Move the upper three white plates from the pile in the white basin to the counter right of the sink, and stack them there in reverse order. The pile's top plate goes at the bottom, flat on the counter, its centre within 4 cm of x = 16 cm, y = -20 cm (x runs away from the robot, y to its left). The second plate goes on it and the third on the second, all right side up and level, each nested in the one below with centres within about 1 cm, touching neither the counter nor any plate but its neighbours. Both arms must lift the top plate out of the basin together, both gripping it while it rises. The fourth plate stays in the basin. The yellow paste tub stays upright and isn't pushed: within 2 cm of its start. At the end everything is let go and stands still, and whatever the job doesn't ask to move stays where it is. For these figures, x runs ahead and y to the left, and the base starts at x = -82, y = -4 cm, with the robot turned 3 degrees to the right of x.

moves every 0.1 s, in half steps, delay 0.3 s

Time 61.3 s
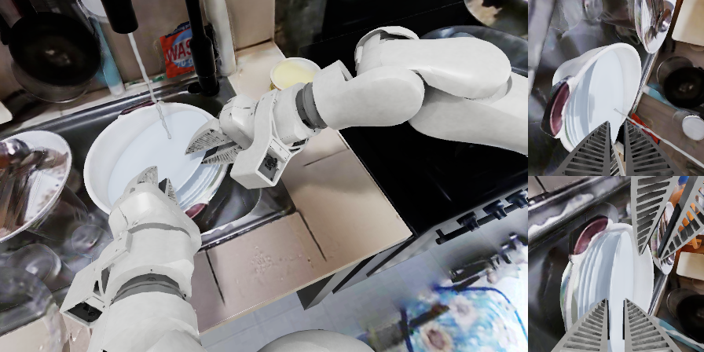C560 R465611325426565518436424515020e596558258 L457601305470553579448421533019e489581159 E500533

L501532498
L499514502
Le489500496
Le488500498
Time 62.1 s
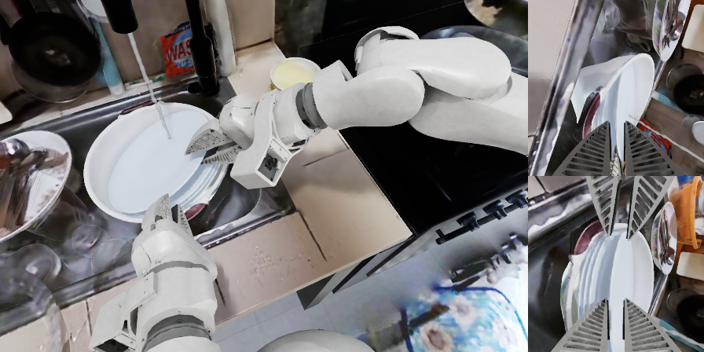C560 R465611325426565518436424515020e596558258 L459610300469553579448421533019e490580151 E500533

hold
hold
hold
L498502506
L498504512
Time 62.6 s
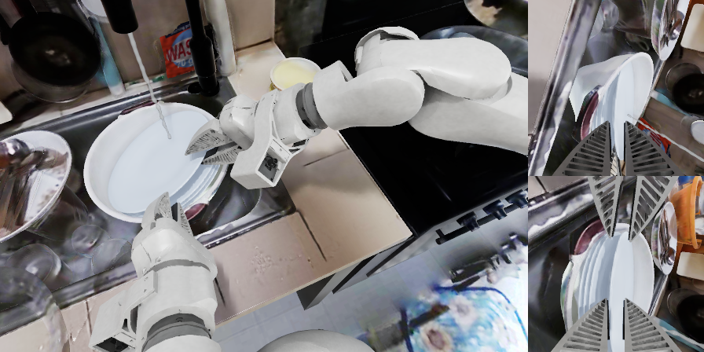C560 R465611325426565518436424515020e596559258 L459609300469553579448421532019e490580151 E500533

L493510521
L490512528499500502500
L489514530
L487514531
L489510524e479502524
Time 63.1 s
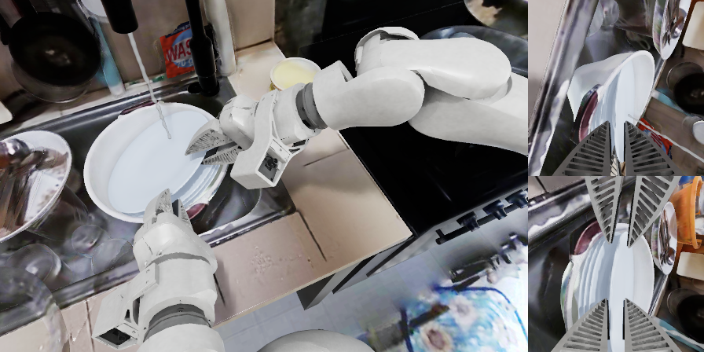C560 R465611325426565518436424515020e596559258 L459611303469553579448421533019e489580154 E500533

L493506519e478502520
R502502501500500500480 L495506509499500502481
R503504499500500500480 L499504502499500502481
R504504499500500500495 L501504498500500500495
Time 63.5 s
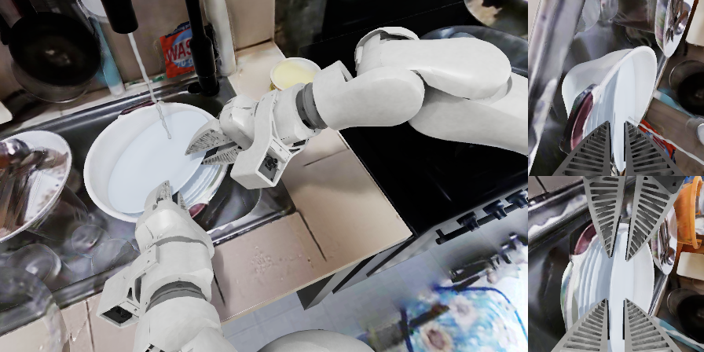C560 R465611325426565518436424515020e596559258 L457613308469553579448421533019e487581158 E500533

R504504499 L501506498
L501504498
hold
hold
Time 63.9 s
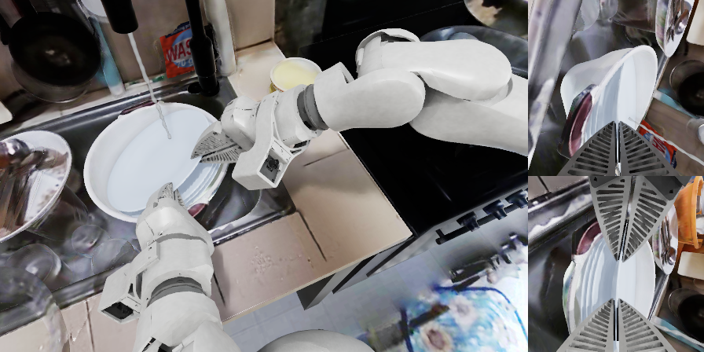C560 R465611325427566518436424515003e596559258 L457614309469553579448421533003e485581159 E500533

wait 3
R500494500 L499496497
R500490500 L498490499
R500476500 L498478499
R500466500 L498468499
R501454498501504504497 L496456499501502504497
R501450496501506509497 L497448497502506507497
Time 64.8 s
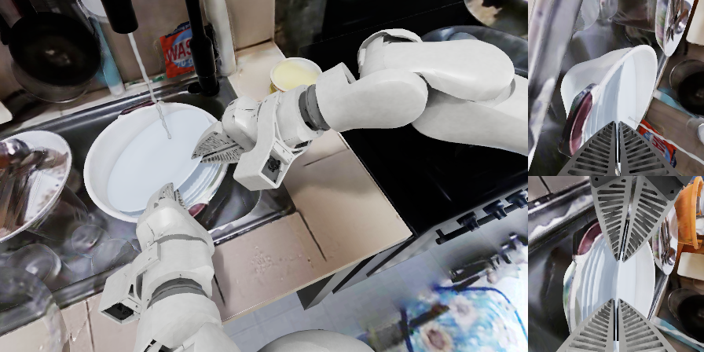C560 R466611324427566518436424515003e597559258 L457613309469553579449421533003e485581159 E500533

R507454487499512515497 L499450491502512513497
R511456483500516519497 L500450487501514520497
R515462476500520523497 L502454484502518524497
R518466474502520524497 L504456482502520524497
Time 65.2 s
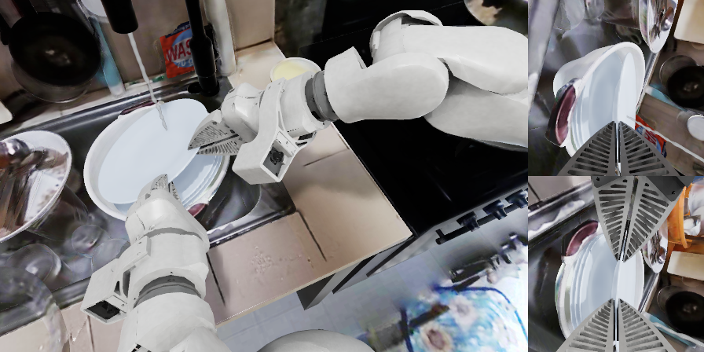C560 R466602324425562520439422515003e600559256 L457604308469551580452419534003e483581159 E500533

R518472474503518522497 L504462482501518522497
R514476478501516520497 L505466485501516520497
R511486483499512515497 L504478489501512515497
R508492490499508508497 L503486492501508509497
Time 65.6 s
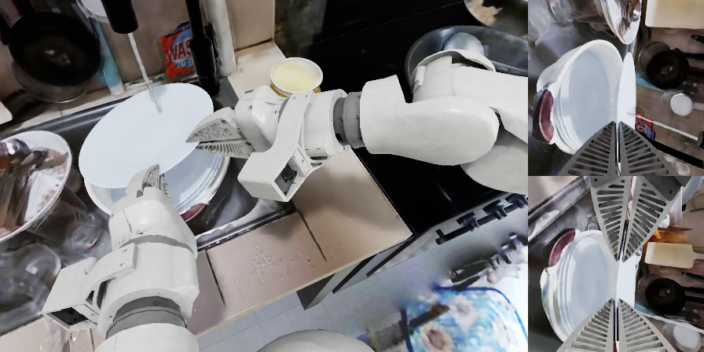C560 R468594320419551530453414520003e608564248 L457595306471545584468412536003e477580153 E500533

R504496495 L501494496499504504517e501498492
L499496497499500502517e507502498
L500500500500500500515
hold
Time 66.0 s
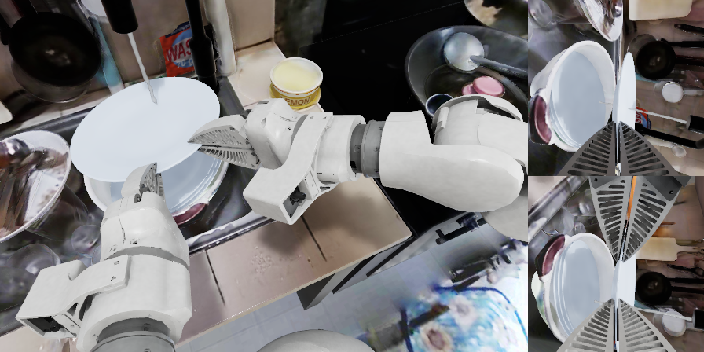C560 R470590317417542537464410523003e613568240 L458590304474541587480409537003e471578149 E500533

R501498503
hold
hold
L503498492
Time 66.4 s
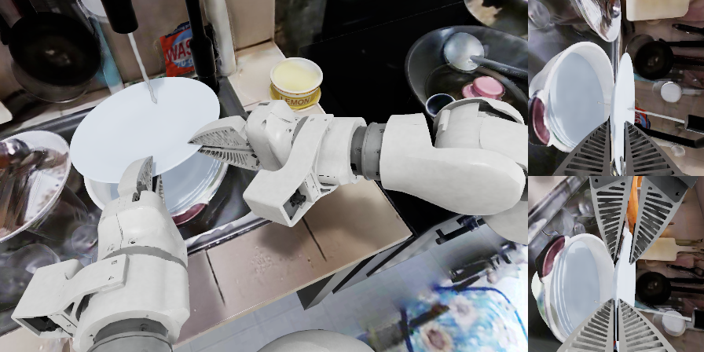C560 R470590317417542537464409523003e614568239 L457590304474541587482409537019e472578149 E500533

L504494484
L509486469
L509482457
R511502498502504501497 L494480451500502500500
R523504495502506501497 L476482449498504499500
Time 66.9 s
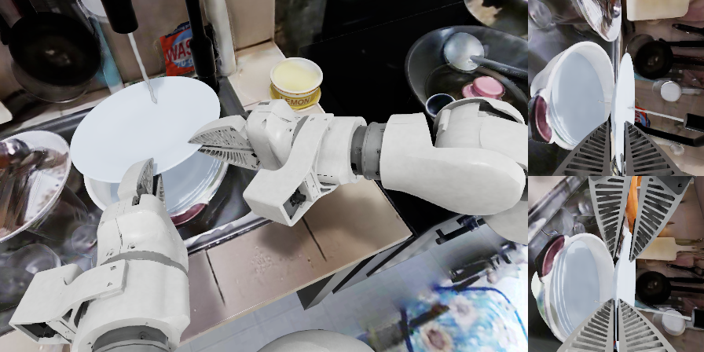C560 R470590317417542538464409523003e614568239 L458589303474541587481409537019e472578148 E500533

R549514488501512503497 L452484455498510499500
R572520483503520503497 L433486461499514502500
R597534473502526501497 L429486468501516504500e443452441
R610538467502528501497 L434488470499516502500
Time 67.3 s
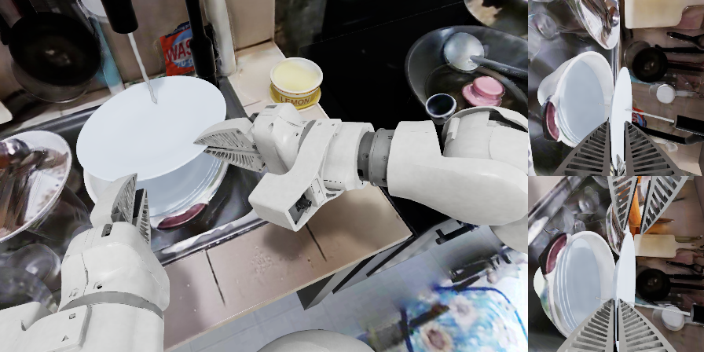C560 R474590317419541541466409523003e617568236 L454585293476541588481409538019e468574137 E500533

R617540465502530501497 L454496479498512499500
R618544462501530503497 L473500486499508502500
R617542464501530503497 L489500494
R617544465502530501497
